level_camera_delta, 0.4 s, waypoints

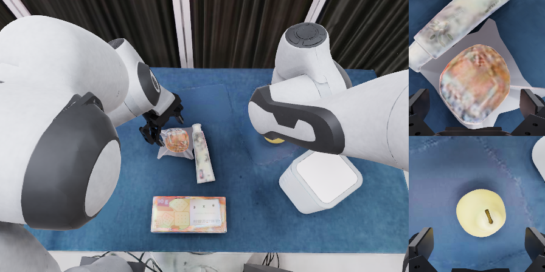R 217 719 344, 12 99 -1, 0 -1 -100, 85. L -100 808 334, 32 92 -24, -59 -1 -81, 85. Camera 853, 0 93 37, 100 0 0

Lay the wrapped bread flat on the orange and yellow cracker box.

R500500501500500500501 L506510494500499499501
